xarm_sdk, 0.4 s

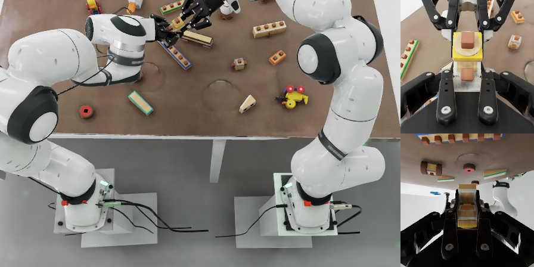R 513 52 171, -44 77 -46, -86 -51 -5, 32. L 505 67 150, 44 -68 -58, -85 -52 -4, 34. Camera -275 -21 1153, 36 0 -93, 1 -100 0
right.set_servo_cartesian([513.3, 51.9, 171.5, -173.6, 62.5, -53.4])
right.set_gripper_position(308)
left.set_servo_cartesian([504.9, 67.4, 150.0, -176.4, -54.2, -61.7])
left.set_gripper_position(328)

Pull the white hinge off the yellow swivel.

right.set_gripper_position(0)
left.set_gripper_position(49)
